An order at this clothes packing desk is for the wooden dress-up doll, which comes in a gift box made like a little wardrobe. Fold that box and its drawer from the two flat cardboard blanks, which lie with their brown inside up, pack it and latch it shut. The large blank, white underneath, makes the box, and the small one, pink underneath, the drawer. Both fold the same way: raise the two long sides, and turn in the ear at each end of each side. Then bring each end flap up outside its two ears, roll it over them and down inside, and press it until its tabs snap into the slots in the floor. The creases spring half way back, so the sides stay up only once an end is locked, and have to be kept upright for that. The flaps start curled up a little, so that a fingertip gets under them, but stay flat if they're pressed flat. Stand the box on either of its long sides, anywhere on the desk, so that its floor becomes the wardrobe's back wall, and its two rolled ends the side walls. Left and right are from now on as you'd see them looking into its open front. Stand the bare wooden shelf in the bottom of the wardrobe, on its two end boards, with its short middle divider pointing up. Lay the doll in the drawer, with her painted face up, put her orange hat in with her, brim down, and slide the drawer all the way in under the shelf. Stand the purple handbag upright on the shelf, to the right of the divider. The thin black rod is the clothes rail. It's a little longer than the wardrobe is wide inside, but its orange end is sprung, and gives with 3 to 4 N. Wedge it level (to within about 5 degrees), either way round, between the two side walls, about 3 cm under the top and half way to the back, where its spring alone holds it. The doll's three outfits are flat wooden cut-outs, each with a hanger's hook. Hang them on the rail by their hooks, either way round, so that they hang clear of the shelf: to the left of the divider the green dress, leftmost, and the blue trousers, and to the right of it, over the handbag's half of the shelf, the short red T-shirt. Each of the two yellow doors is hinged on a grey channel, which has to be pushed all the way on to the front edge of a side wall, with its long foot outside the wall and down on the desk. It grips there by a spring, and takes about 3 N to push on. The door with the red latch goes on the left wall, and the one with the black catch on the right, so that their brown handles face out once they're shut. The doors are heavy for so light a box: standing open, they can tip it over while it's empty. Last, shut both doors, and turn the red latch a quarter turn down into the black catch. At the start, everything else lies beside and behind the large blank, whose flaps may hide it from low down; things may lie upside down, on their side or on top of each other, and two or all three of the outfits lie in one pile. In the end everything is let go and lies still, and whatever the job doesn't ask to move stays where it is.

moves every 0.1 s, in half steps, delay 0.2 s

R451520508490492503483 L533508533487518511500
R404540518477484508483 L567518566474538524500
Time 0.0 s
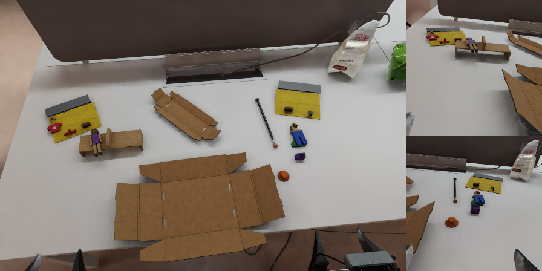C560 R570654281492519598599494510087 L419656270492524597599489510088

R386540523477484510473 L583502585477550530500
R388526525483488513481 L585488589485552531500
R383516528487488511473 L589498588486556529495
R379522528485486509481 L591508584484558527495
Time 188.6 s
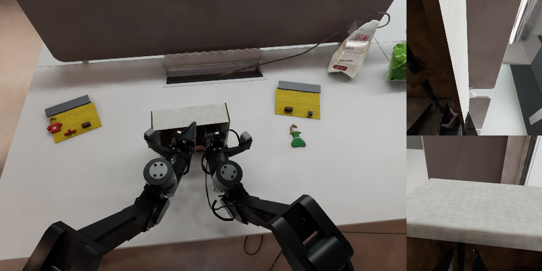C560 R499655357478487597499599513015 L495649349539500592499400500003

L500508500
L500510500
L500510500
L500508500
L500508500
L500508498
L500508498
L500508500
L500508500
L500508498
R504504470 L500508500
R511508441 L500508500
R506504452 L500508500
R506500452 L500502500498500504520
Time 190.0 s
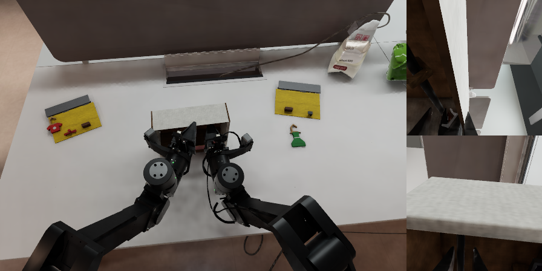C560 R500656353478488597500599512015 L495649349539500592499400500003

R515504439 L500496498498500504520
R510504453 L500496498498500504513
R502498480 L500484500
R504498498 L500482500
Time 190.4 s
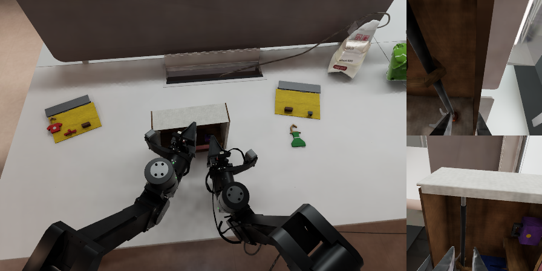C560 R501657343477487597499599513015 L495651349539504592499400504022

R504500500 L490482477506500502500
L483484458506500504500
L479484458506498502500
L480482478506494502500
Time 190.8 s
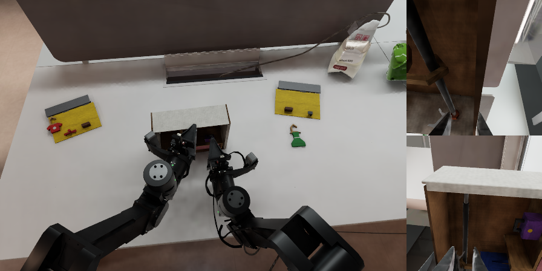C560 R501656342477486596499599514015 L495651345541504591499400505022

L479482484506492502500
L481482482506492502500
L483480485508492503500
L481478488508490503500
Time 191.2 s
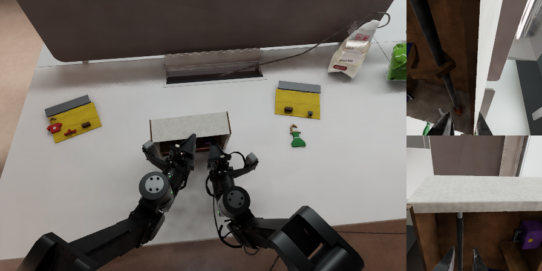C560 R502657342478487597499599514015 L495652338543505590499400506022

L481476490508490503500
L480476494508490503500
L480474494510490501500
L483472493510490501500
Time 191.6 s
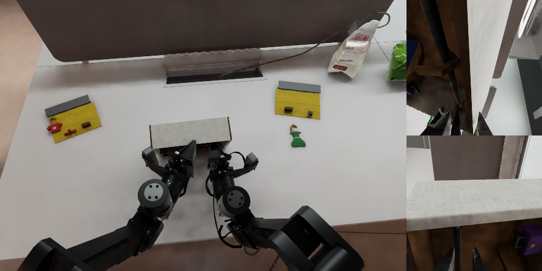C560 R502657342478487597499599514015 L495653335544506590500400507022

L484470499510490501500
L484468505510490501500
L483468507510490501500
L483468507510490501500
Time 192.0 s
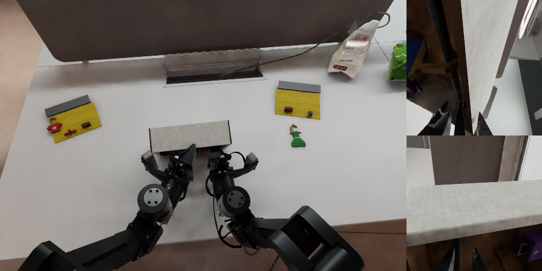C560 R502657342478487597499599514015 L495653332543507590500400507022

L485468507510492501500
L485468507512492501500
L490470505510496499500
L498470502510498499500
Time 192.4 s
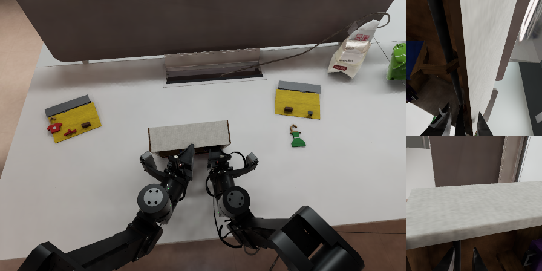C560 R502657342478487597499599514015 L493653333541507591501400507022

L506472499508502497500
L510476499508504497500
L508482499506504497500
L508490499
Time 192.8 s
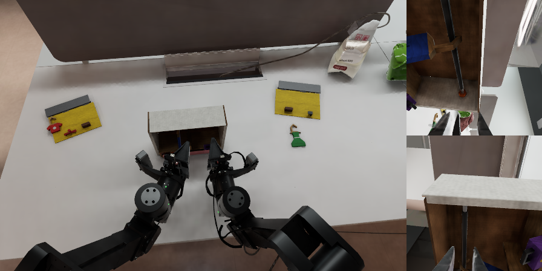C560 R502657342478487597499599514015 L490652334537505593501400505022

L506496499
L504498498
hold
hold
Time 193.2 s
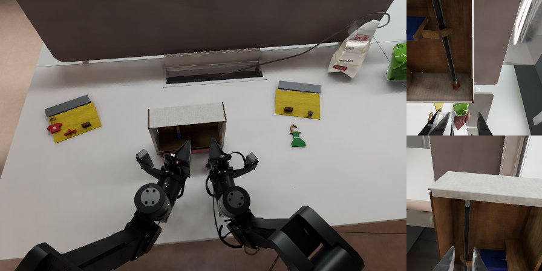C560 R502657342478487597499599514015 L491650334538503592500400503022

hold
hold
hold
hold
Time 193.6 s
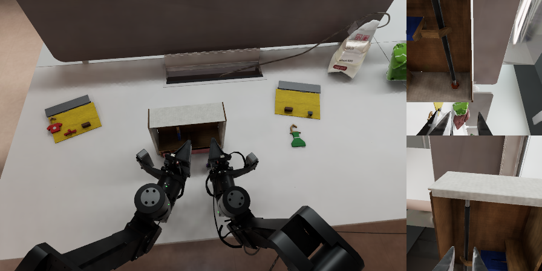C560 R502657342478487597499599514015 L491650334539503592500400503022

hold
hold
hold
R503498492500494472505 L471500484500498528500
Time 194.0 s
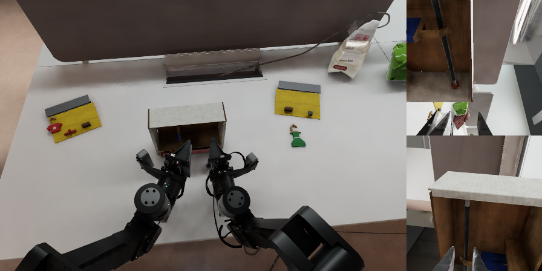C560 R502657342478487597499599514015 L492650334539503592500400503022

R505496486501490442505 L443500467498496554500
R503498486502486426508 L423500459498494572500
R501506484502482422506 L421506459496496576500
R501518484502480422509 L421514457492500578500
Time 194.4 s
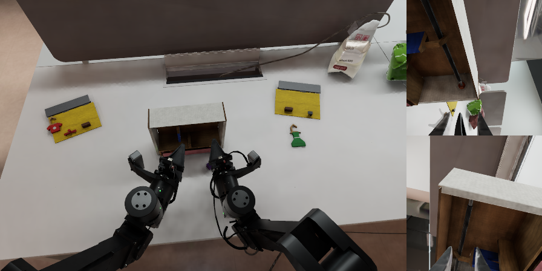C560 R503656340472492596520597514021 L485648329537510593520402503022

R501522484504478422506 L419514455489502579500
R501530482508474422509 L420516451487506579500
R502534480508472424506 L418518449486508577500
R502540480510470427509 L416518449484514577500
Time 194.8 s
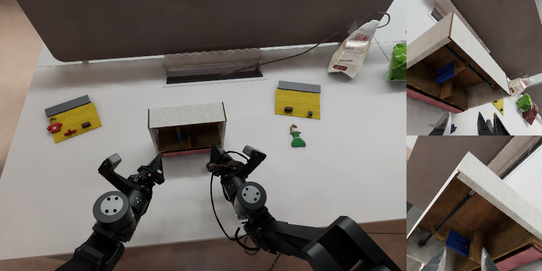C560 R504659336459506591560577522031 L469648321528527592562421504022

R501544482512468427507 L414518447480516577500
R504554480514464429510 L412520445478520574500
R504560478516460431507 L412520443476524572500
R504568478518456433509 L412514443476528570500
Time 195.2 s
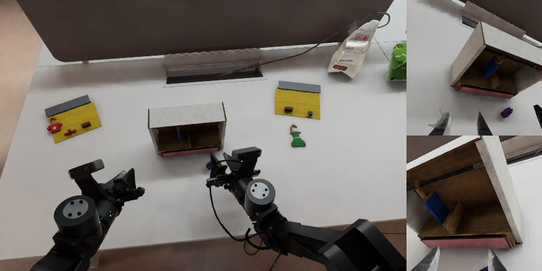C560 R505668332449522583582542540043 L452648312518545587590457503022

R502578476517454435506 L413512441474532570500
R501558482509470459500 L447514459480522545500
R499530490503486482500 L482516478488512519500
R496508498502496496500 L501512490494504505500
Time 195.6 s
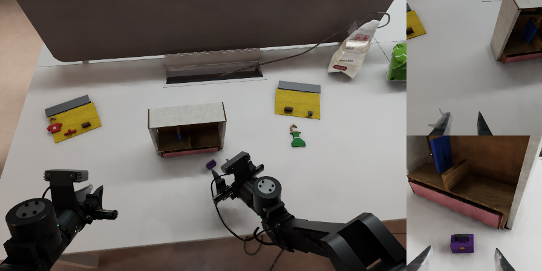C560 R507680328440536572578505563053 L435648302509561579600496491022

R498506500 L498506496
R498504500 L496506496
R498504500 L496504498
L496504498
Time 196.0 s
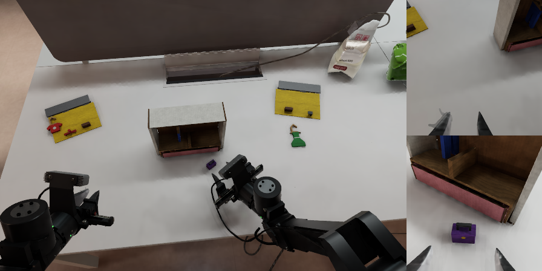C560 R507682327440538570576500565053 L434650300509564577599501487022

hold
hold
hold
R489510513
